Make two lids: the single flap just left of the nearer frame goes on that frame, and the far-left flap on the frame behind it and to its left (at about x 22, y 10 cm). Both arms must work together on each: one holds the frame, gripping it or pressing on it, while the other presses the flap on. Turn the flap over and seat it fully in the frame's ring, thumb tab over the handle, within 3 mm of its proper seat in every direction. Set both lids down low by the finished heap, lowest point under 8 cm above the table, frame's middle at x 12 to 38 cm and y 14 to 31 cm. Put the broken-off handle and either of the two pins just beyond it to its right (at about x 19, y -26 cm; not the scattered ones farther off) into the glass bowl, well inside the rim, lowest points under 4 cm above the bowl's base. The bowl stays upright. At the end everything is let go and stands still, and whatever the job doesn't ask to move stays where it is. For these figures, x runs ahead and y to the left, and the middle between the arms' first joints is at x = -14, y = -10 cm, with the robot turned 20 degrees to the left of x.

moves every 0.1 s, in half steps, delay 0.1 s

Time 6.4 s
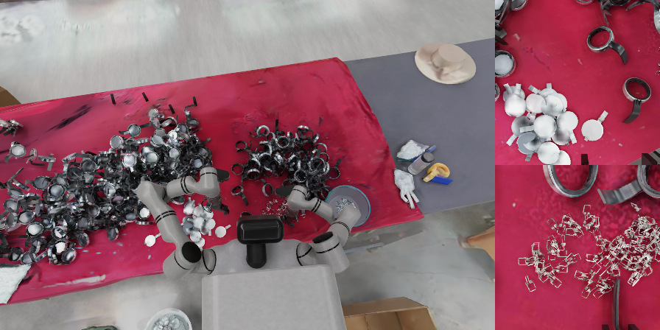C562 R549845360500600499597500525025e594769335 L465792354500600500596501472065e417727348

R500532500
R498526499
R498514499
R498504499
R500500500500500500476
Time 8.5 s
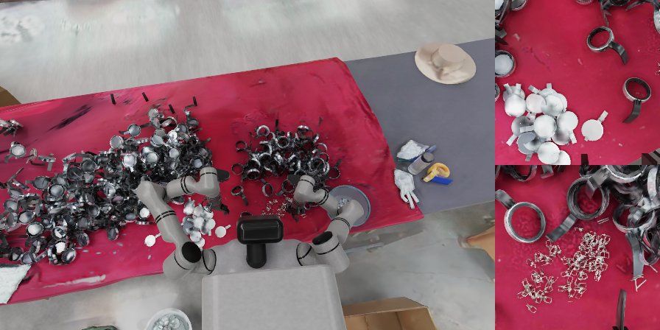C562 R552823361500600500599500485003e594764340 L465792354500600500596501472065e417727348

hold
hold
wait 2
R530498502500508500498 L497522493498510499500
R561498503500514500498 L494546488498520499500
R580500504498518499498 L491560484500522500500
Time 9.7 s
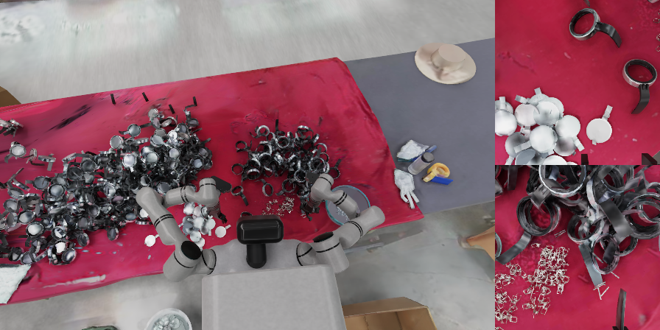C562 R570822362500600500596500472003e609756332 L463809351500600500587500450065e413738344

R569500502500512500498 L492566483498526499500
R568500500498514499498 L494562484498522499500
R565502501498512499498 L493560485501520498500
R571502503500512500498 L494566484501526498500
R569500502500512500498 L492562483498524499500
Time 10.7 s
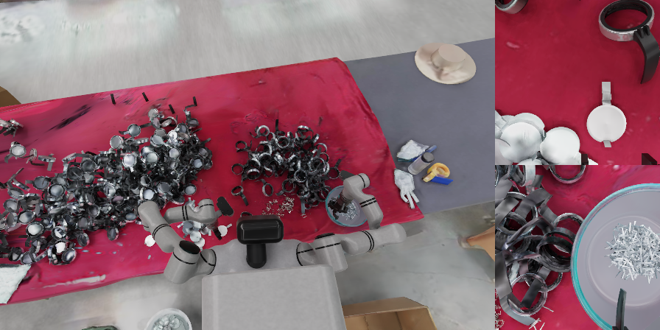C562 R603822364500600500589500455003e620749316 L458840343500600500558500418065e407753333

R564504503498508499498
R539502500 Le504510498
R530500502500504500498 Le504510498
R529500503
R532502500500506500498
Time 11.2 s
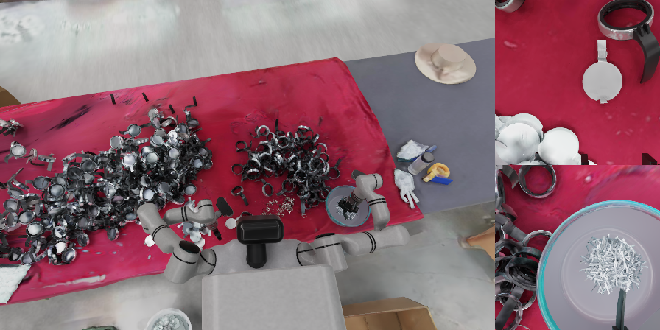C562 R615823365500600500587500451003e622746314 L458840343501600500558499418065e407755331

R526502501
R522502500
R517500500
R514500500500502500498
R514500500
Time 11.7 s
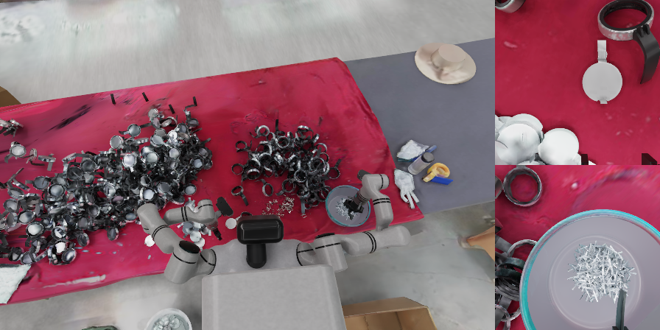C562 R621823365500600500586500449003e622746313 L458840344501600500558499418065e407755331

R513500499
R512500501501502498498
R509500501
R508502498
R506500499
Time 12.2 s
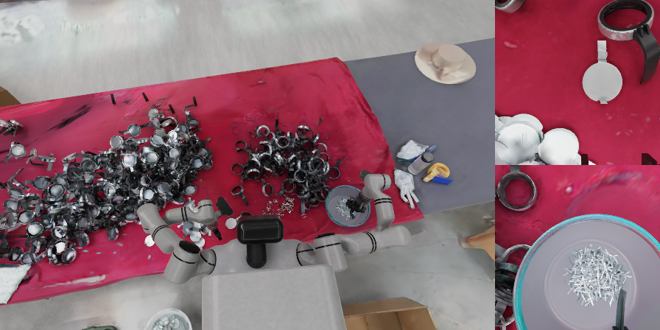C562 R623823365500600500586500448003e622745313 L458840344501600500558499418065e407755332

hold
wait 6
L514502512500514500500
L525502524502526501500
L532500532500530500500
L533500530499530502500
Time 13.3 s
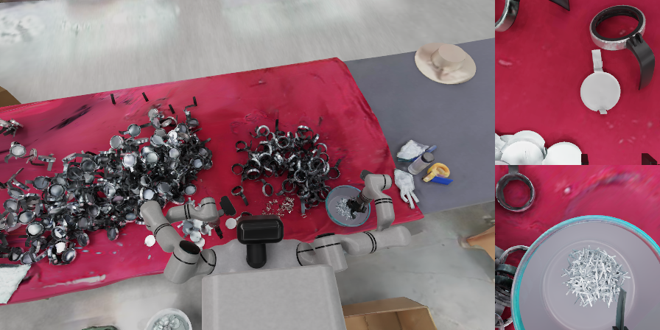C562 R624823365500600500585500448003e622745313 L461840347500600500548500412065e410754335

L530500530500526500500
L526500523500522500500
L519500518500516500500
L512500508500510500500
L510500507500508500500
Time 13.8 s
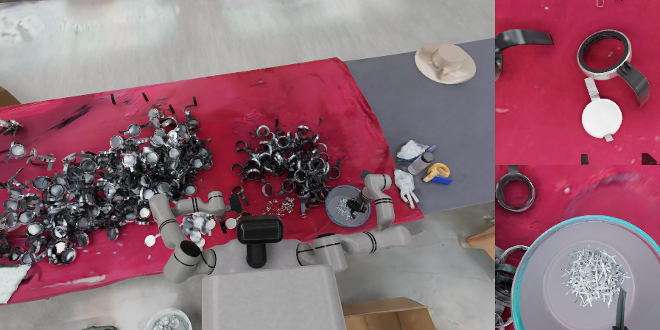C562 R624823365500600500585500448003e622745313 L467840353500600500530500404065e416753341

L509502508499510502500
L512500511498512499500
L512500508498510499500
L510500510500508500500
L510500510500510500500
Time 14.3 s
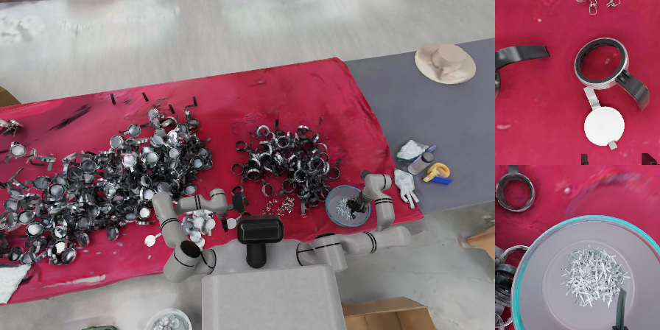C562 R624823365500600500585500448003e622745313 L469840356500600500521500402065e419752342

L507500505
hold
hold
hold
L506506499
L507510500
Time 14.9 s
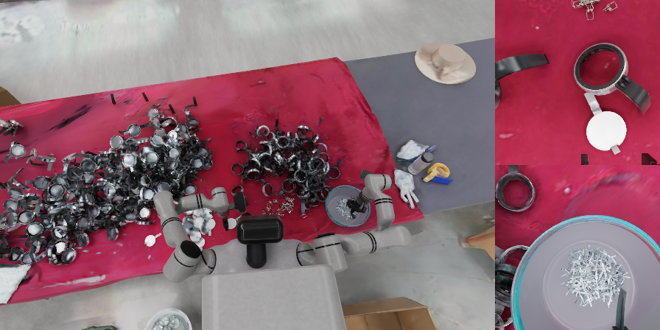C562 R624823365500600500585500448003e622745313 L470841357500600500518500402065e420752343

L508510503
L508510503
L508510503
L508510503
L508510503
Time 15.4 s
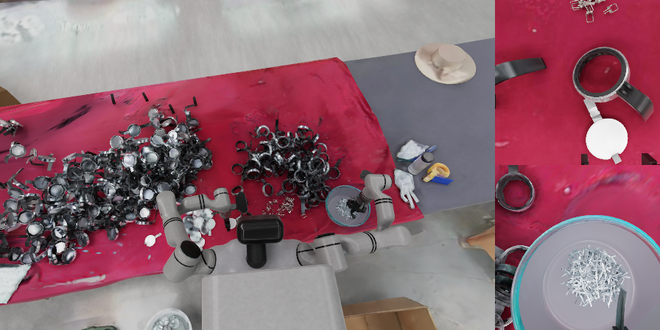C562 R624823365500600500585500448003e622745313 L472843357500600500518500402065e422753344

L509510501
L508508503
L508510503
L508512503
L509510501
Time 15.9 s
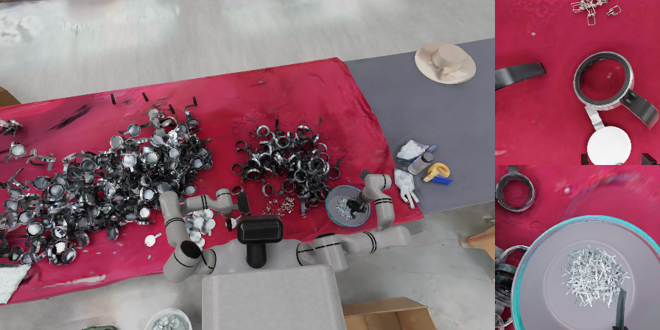C562 R624823365500600500585500448003e622745313 L474846357500600500518500402065e424755344

L506510502
L505512503
L502512501
L500512500
L500514500
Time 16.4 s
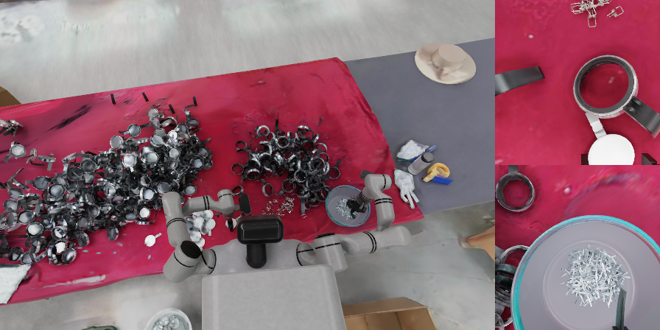C562 R624823365500600500585500448003e622745313 L476848358500600500517500402065e426756344

L499510502
L500508500
L500508500
L498510499
L498510499
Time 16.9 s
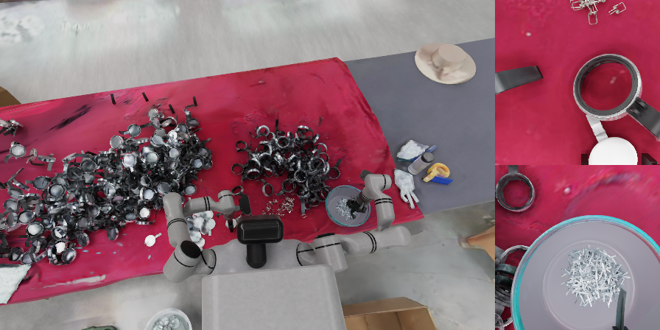C562 R624823365500600500585500448003e622745313 L476851358500600500517500402065e426757343

L499510502
L499508502
L500508500
L498510499
L500500500
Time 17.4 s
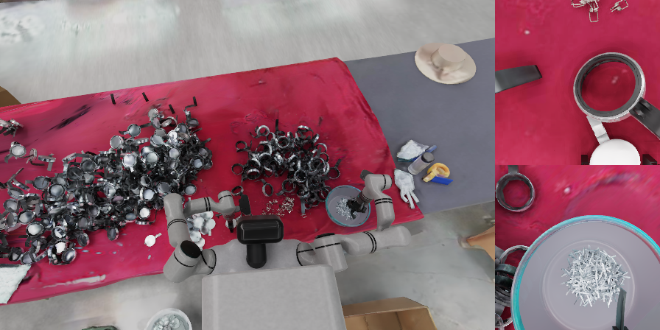C562 R624823365500600500585500448003e622745313 L476852358500600500517500402065e427758343

hold
L500498500
hold
L500498500500500500475
L500498500500500500475
L499498497500500500483
L498498499500500500486
L497500501500500500486
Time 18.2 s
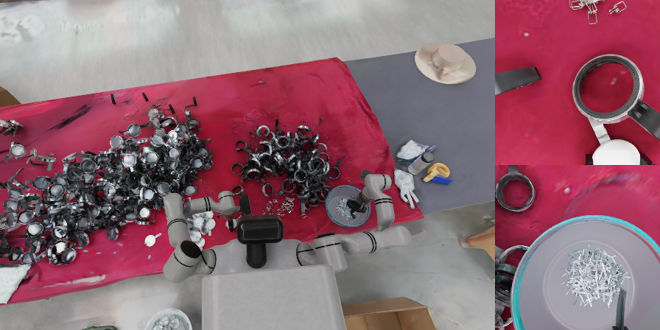C562 R624823365500600500585500448003e622745313 L476852358500600500517500401055e426758343

L497500501500498500486
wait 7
R504530508 L487486498
R509558516 L475472495
R501552516 L475476497
R498540513 L490460500
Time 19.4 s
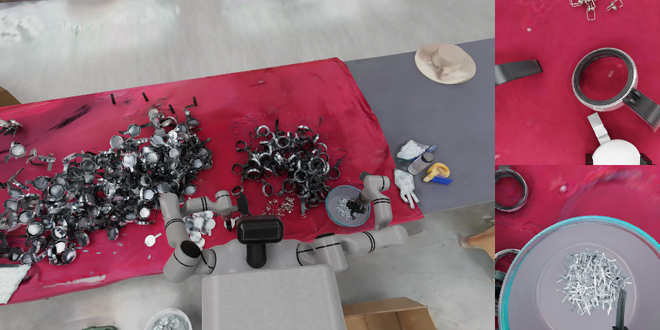C562 R625830366501600499585499448003e621748314 L473848357500600500517500402055e424756343

R499540512 L502438501
R498546506 L504426505503504499490
R495530507 L501454503
R495536504 L507468505510510492490
R497548505 L511466505519520484490
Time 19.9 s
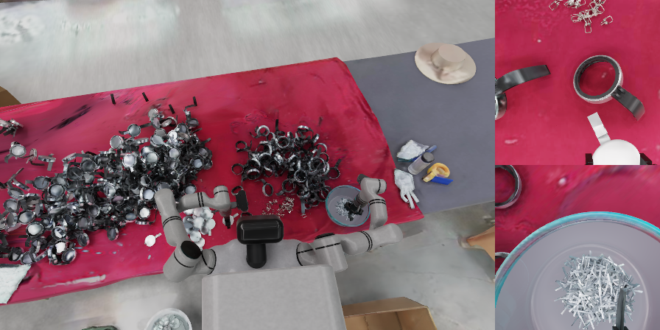C562 R626839368501600500585499448003e619753316 L474836357502600502515502401055e420750344

R494546501 L515460510522524479490
R495532504 L516460511524522480490
R497516505502500501528 L519458511524522480490
R496506502502500501528 L519458511524524480490
R498472503500500500522 L514466512519518484490e458502462
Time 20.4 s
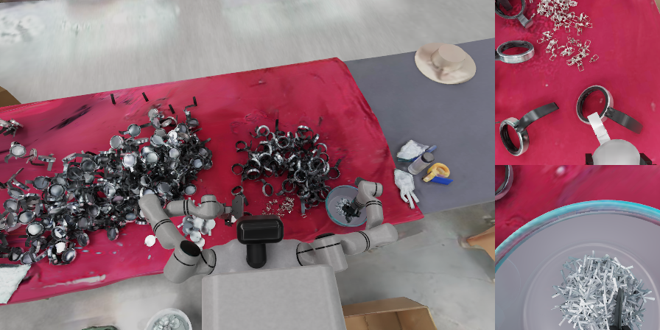C562 R626847368500600500585500448016e617755317 L479825359522596519496520402055e409747338

R496442502499500502506 L510474507515514486490e467504463
R501424506 L511476505513514487490
R501448503 L507484505510508492490
R501450503 L508484506511508491490
R497438501 L512480504513514487490
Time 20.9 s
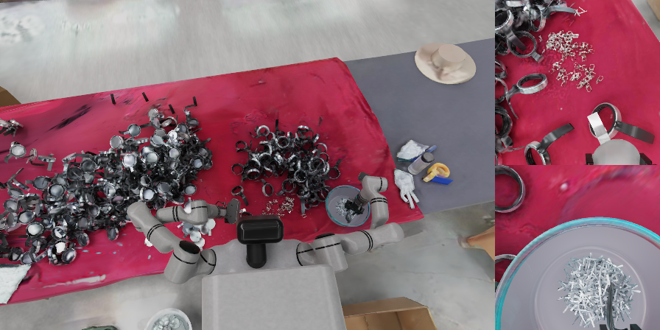C562 R626834368500600499585500448030e620750317 L482819360535590527487533407055e401746330

R501424503e510474500 L511478505513514487490
R499450502e504486501 L504486505508508491490
R483456500499500504500 L507486505510512490490
R466448496500500510500 L512480504515516486490
R469450503503498509500 L508484506513512487490
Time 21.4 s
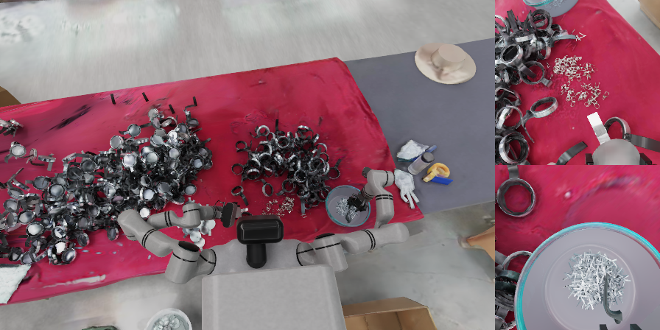C562 R623820368497600499585502447030e621745317 L485814361548582531479545413055e395745322

R456470497499500516500 L505488503513512487490
R437480493499502523500 L505488503515514486490
R429482497501500527500 L503492502512512486490
R427486493499500526500 L505492503512512486490
R425488492498502528500 L505490503513514487490
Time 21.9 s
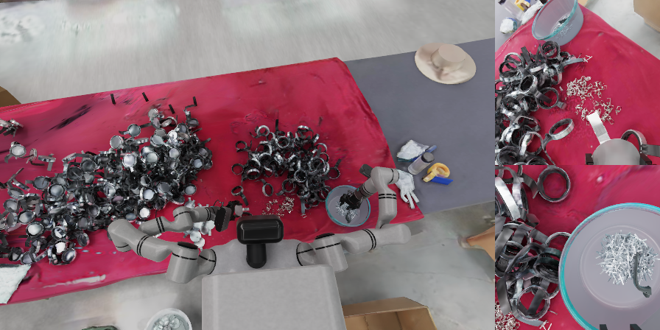C562 R610813367480598500583517447030e622744317 L488810362562571534475559423055e390741313

R422486493500500529500 L503490502513514487490
R425486492498500528500 L504490505513514485490
R424486491499500526500 L505488506513514485490e499462516
R422486493501502527500 L500484517515510486490e496548453
R424486491500502529500 L508488503510510482490
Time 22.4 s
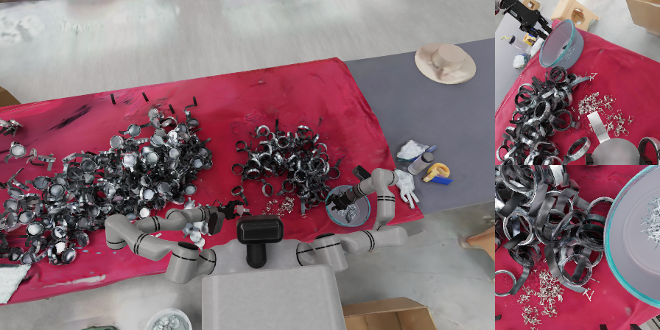C562 R591809366458591500576535446030e620748316 L489807363574559533470573438055e389735312

R424486491498500528500 L511492495505512479490e512602426
R422486493498500528500 L513492495506512480490
R422486493500500529500 L513490499510514482490
R424486491500500529500 L511490498511514484490
R424484494501502527500e489526488 L512488501512514482490
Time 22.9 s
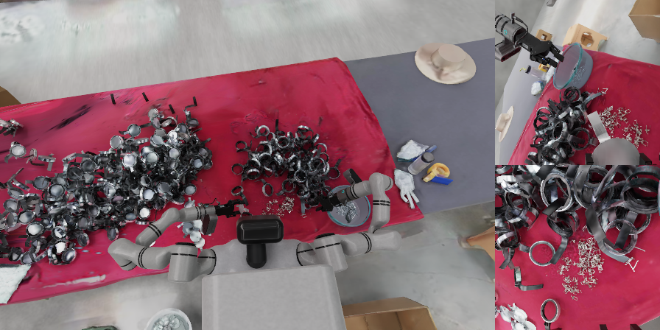C562 R573805364438578499566552445030e618755314 L491805364585544528473583451055e392755299

R423484496501502527500e487526487 L513490499511516484490
R424484494500502529500 L512488501511516484490
R424484494498500528500 L513486502514516483490
R424484494498500528500 L514486500514516483490
R422482493500502529500 L514486500513516485490
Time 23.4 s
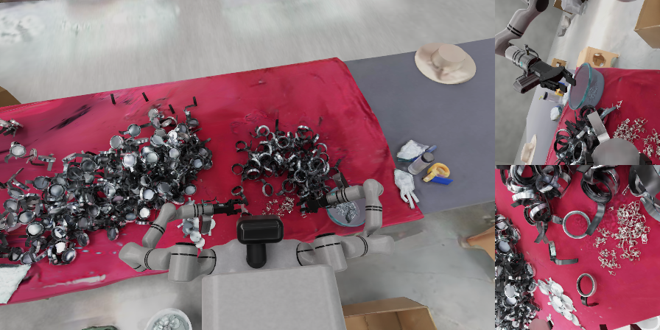C562 R554801362421562500551565444030e614763312 L493802364593530520478591466055e398765300

R424482494500502529500 L512486501513516485490
R424482494500502529500 L512486501514516483490
R422482493500502529500 L513486502514516483490
R426484491500500529500 L513486502515516486490
R428484492500500529500 L509490501508510491490
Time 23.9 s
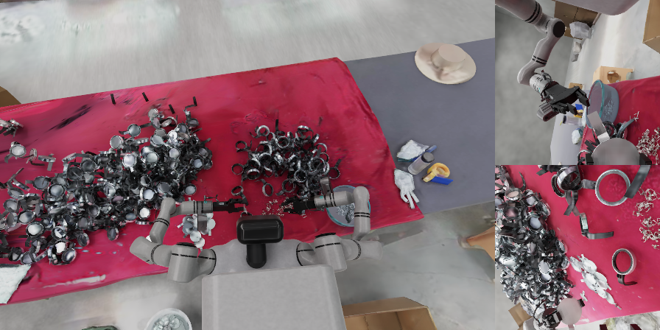C562 R536797360409541501534575443030e606772309 L495800364598515510487597481055e404770307

R425484492498502530500 L507494500502504497490
R437486493498502528500 L503498499
R441486491500502529500
R442488492500502529500
R446490490497502525500
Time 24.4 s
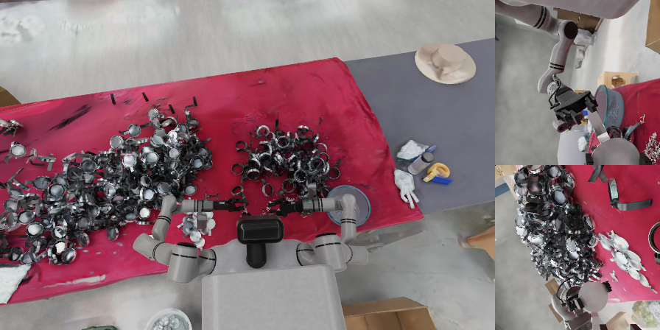C562 R520795358402518501514581443030e596781305 L495799364599513507488598483055e406771310

R465492495499502516500
R472494495500502514500
R475494495500502514500
R475496495498500513500
R481494496499500512500
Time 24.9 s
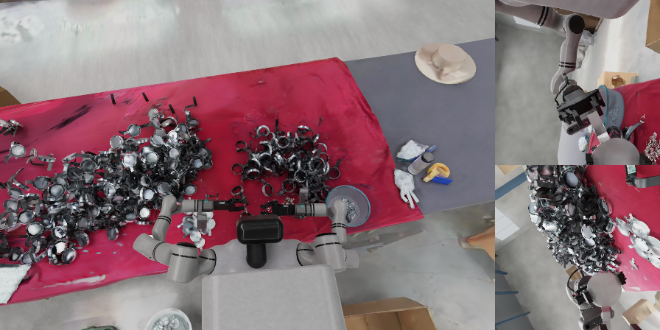C562 R512794356400505502502582443030e588785303 L496799364599513507489598483055e406771310

R483494496499500509500
R483494496499500509500
R485496497500500507500
R486496495500500507500e508498496
R486496495500500507500e511496495
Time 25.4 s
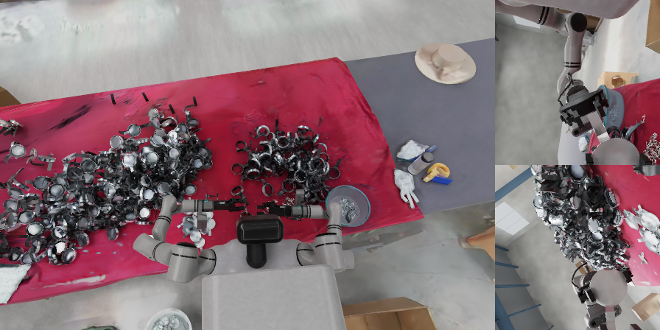C562 R508793355400498502497582442030e585786302 L496799364599513507489598483055e406771310

R496500502
hold
hold
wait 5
R481498499
R464498499501500503500
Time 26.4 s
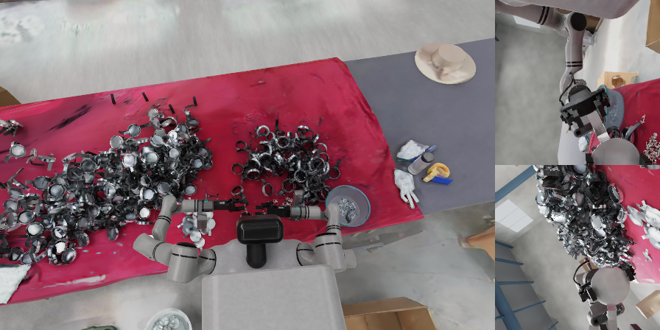C562 R506793355400495502495581442030e586786302 L496799364599513507489598483055e406771310

R468498497
R474500499
R476498500e507498497
R478498500e514496497
R487498501
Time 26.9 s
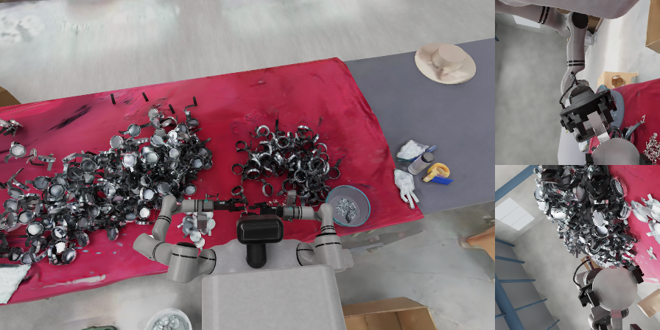C562 R499792355400494502494581442030e584787302 L496799364599513507489598483055e406771310

R490500500
R488500499
R487500501
R486498500e513496502
R486500500e516494501
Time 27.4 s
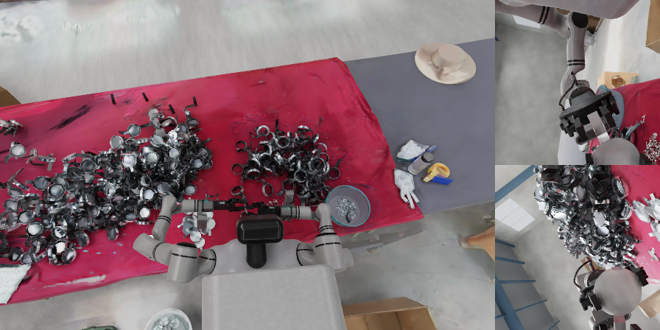C562 R496792355400494502494581442030e584787302 L496799364599513507489598483055e406771310

R496500502500502500471
R500500500500502500471
R501500498500500500482
R500498500500500500490
R500498500500500500490
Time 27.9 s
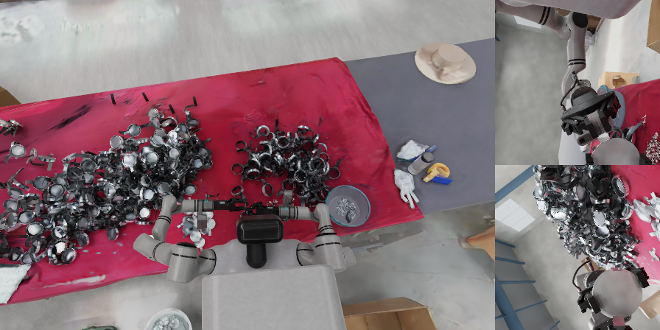C562 R495792355400494503494581442011e586786302 L496799364599512507489598483055e406771310

R500498500500500500490
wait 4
L500502500500500500514
L500502500500500500510
L500502500500500500508
hold
L502496501
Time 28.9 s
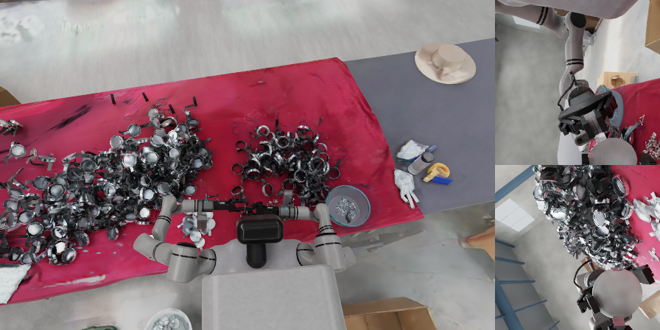C562 R495792355400494503494582442011e586786302 L496799364599513507488598483063e406771310

L502496501
L502496501
R530504502 L477498499
R561508503 L455498495500500500500
R574510505 L441500498501500503500
R543508498 L464496499
R528510502495498487490 L486500500507504515500
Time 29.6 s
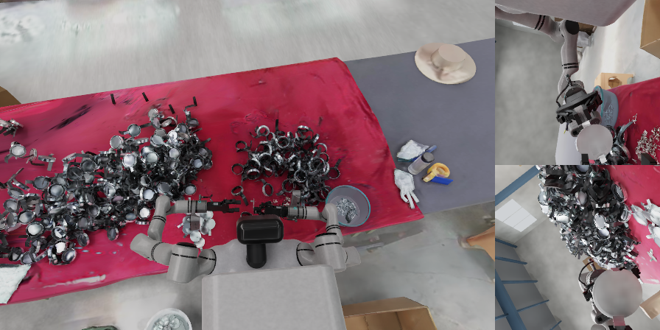C562 R505793356400493503493581442011e591784303 L488800363599514506487598484063e404769310

R529514508490496476490 L496502499513510526500
R533520513488494468490 L493508500516512533500
R526520511488494465490 L494512498515512535500
R525518510489494463490 L495514497515512535500
R526520511489494463490 L497516498516512533500
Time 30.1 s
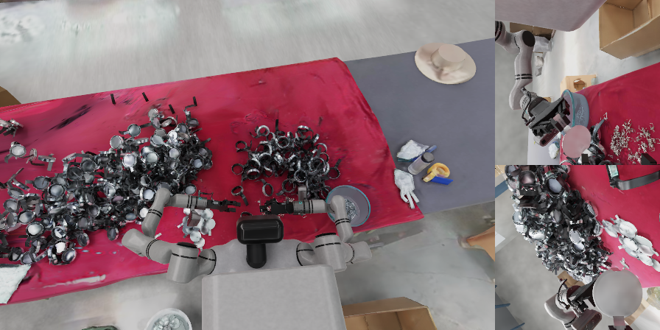C562 R512795358401515499512574433011e600778307 L486803362592538500462592496063e398761312

R529520515488494465490 L498516499516512533500e489470519
R528520516488494465490 L499516497516512533500
R528520516489494463490 L501516498516514533500
R528520516489494463490 L502520497515514535500
R529518518489494463490 L506518499516514533472
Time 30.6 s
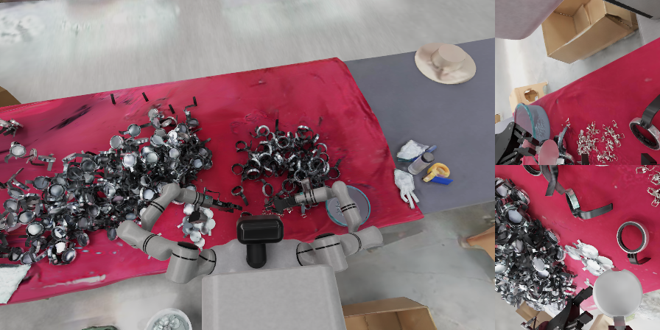C562 R518799361410543491535557425011e608767319 L485809361576565498436576513063e396752318

R530518516488494465490 L507518497516514533472
R530518516488494465490 L509522497516514533481
R530518516486494464490 L511526498516514533500
R529516518488492465490 L514528497516514533500
R528516519488492465490 L519528496517516531500
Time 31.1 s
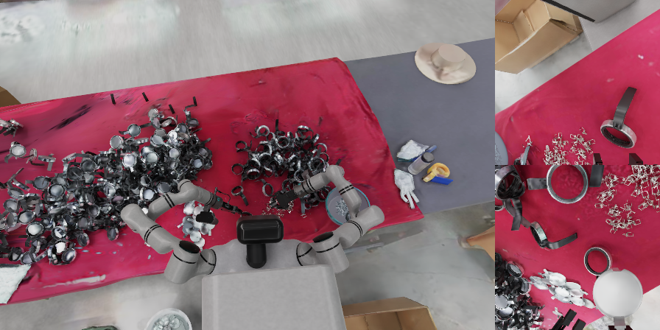C562 R525803364427565479552533421011e607755335 L486816361553585501418550528036e400743330

R529514518488494465490 L522530493516518533500
R529512518488494465490 L522532493516516533500
R528512516488494468490 L525530493514516529500e580508557
R520510516491494474490 L523526491510514524500
R516510511493496478490 L518522491508510520500
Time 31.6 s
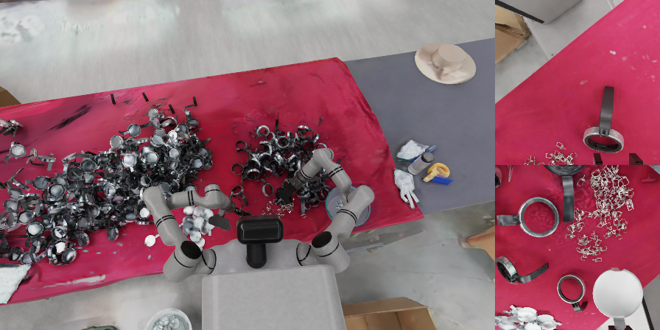C562 R531806368449579467561507421011e599745349 L490824360527596509412521543036e415741344

R510506507496498488490 L512512494504506512500
R505502503 L509508494503506509500
R504504501 L506510495502504511500
R504504501 L508512491502506511500
R504504501 L509512494503504509500
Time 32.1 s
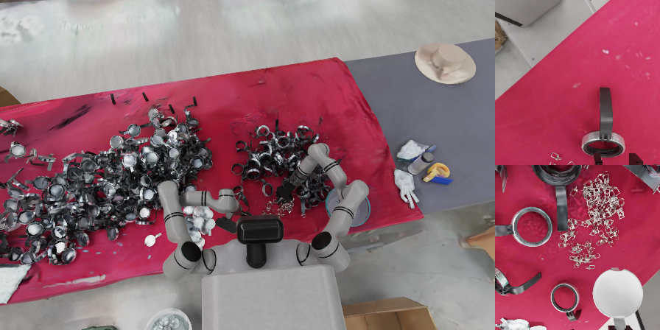C562 R533806369455582464562501422011e595743352 L492827360516598513413508548036e426742350

R504504501 L507512493503504509500
R504502501 L507512493503504509500
R504502501 L505508493502504508500
L502504494
L501502496
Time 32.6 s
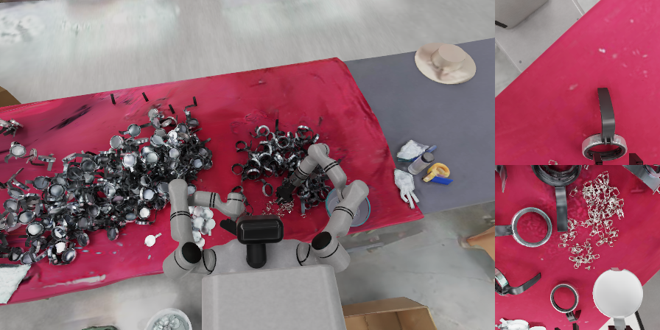C562 R533807369455582464562501422011e594743352 L493830360509598516414500551036e434742352

L499502494
L500502493
L500502493
L499500494
L499500494
L499500494
L501500496
L501500496
L499500494
L499500494
L500500493
L500500493
L500500493
L501500496
L501500496
L501500496
hold
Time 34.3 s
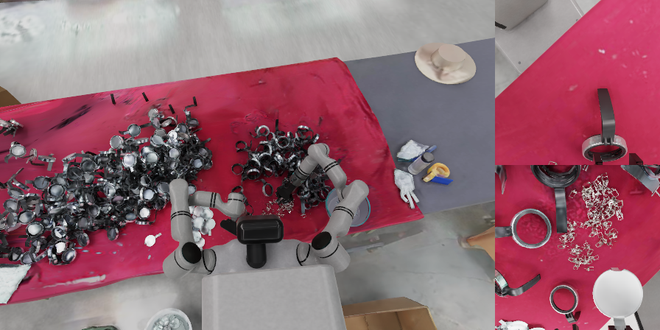C562 R533807369455582464563500422011e594743352 L493830360509598515414500551036e434743352

hold
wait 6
L489520480
L477538463
L474542460498498499500
L484538474
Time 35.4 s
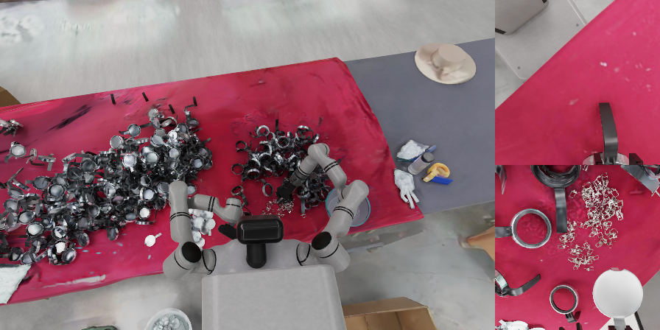C562 R533807369455582464563500422011e594743352 L490834355509598515414500551036e432745351

L488538482
L491532484
L497526491
L499524494
L499520497
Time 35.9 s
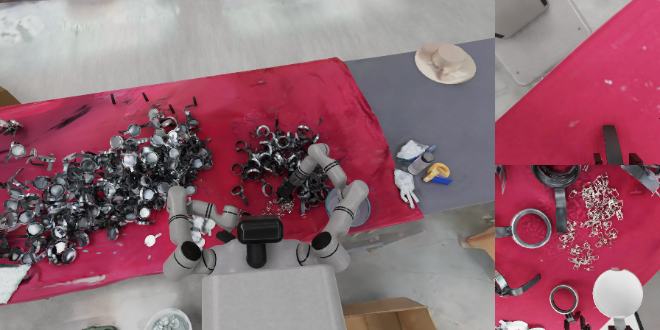C562 R533807369455582464563500422011e594743352 L488842351509598515413501550036e430751348

L497518498
L497512501
L497512501
L499516502
L498518499
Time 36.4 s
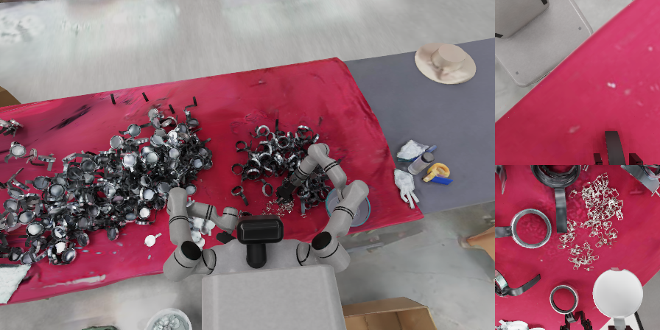C562 R533807369455582464563500422011e594743352 L488846350509598515413501550036e430753347

L500512500e500520490
L500506500502500501463e500516493
L499502502502500501463
L497502501499500502476
L497502501499500502483
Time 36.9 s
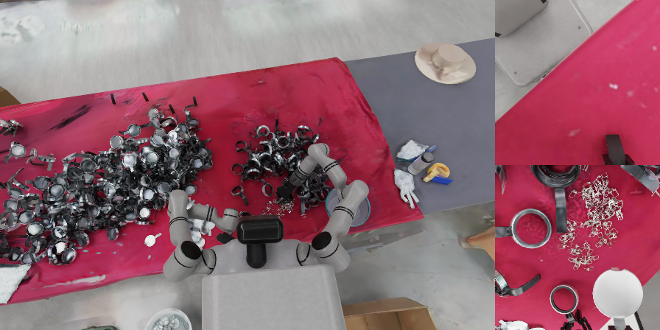C562 R533807369455582464563500422011e594743352 L488847350509598515413500550017e430756346

L497502501500500500483
L497502501500500500483
hold
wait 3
L492490504500510500490
L488480506500518500490
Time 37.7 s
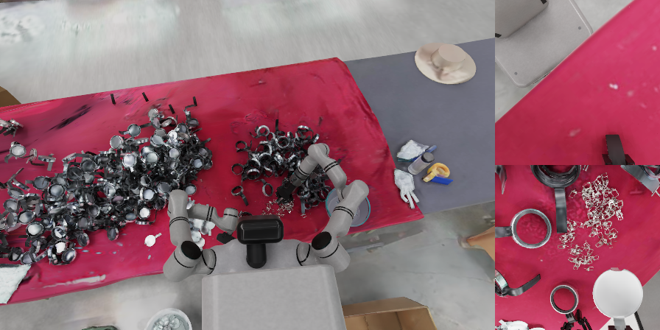C562 R533807369455582464563500422011e594743353 L488847350509598515414500551017e429755346

R476516500 L485480514500526500490
R453530502500504500490 L486486517500532500490
R436536502 L484494520503530499490
R438534501500504500490 L482498519503530499490
R437534503 L482504519500532500490
